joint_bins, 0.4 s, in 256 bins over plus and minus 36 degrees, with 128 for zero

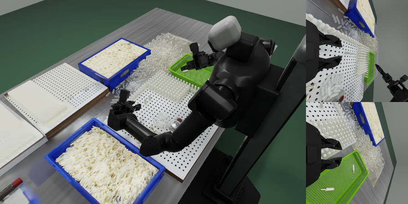R joints 11 -30 -3 -131 -83 41 -74, 423 -336 135, 60 -30 -74, -51 -86 -7, 29. L joints -26 25 -18 -70 0 5 -73, 510 104 85, 14 -86 -50, -99 -16 0, 35. Camera -124 772 1075, 41 -55 -73, -80 -60 0

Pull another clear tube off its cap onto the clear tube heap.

87 151 201 160 187 135 174 82 128 128 128 128 128 128 128 100
